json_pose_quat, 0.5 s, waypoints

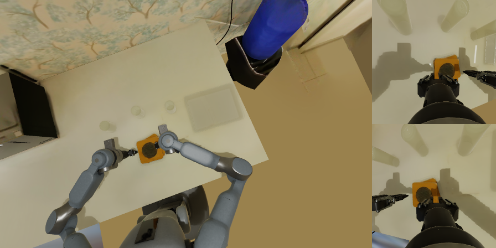R 427 -65 68, 0 27 -96, 2 -96 -27, 20. L 422 93 67, 2 -27 -96, 3 -96 27, 19. Camera 371 -217 1273, 12 -3 -99, -24 -97 0
{"right": {"position": [0.427, -0.065, 0.068], "rotation": [0.134, -0.991, -0.012, -0.003], "gripper": 0.020}, "left": {"position": [0.422, 0.093, 0.067], "rotation": [0.136, 0.991, 0.015, 0.006], "gripper": 0.019}}

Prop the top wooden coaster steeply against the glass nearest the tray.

{"right": {"position": [0.445, -0.062, 0.033], "rotation": [0.126, -0.992, -0.013, -0.017], "gripper": 0.019}, "left": {"position": [0.441, 0.090, 0.032], "rotation": [0.137, 0.990, 0.009, 0.021], "gripper": 0.017}}
